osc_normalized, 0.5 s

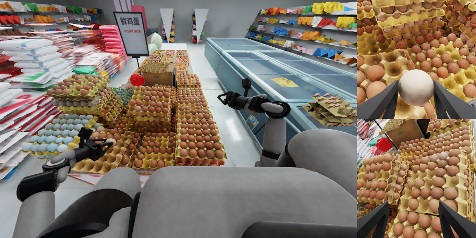R 530 -183 421, 81 47 -35, 25 -82 -51, 59. L 333 426 278, 77 -39 -50, -42 -91 6, 42. Base. Camera 62 62 738, 70 0 -72, 1 -100 1

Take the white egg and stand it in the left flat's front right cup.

[0.051, -0.434, -0.029, -0.472, -0.027, -0.316, -0.33, -0.320, 0.136, -0.281, 0.150, 0.352, 0.303, 0.19, 0.000, 0.000, 0.000]
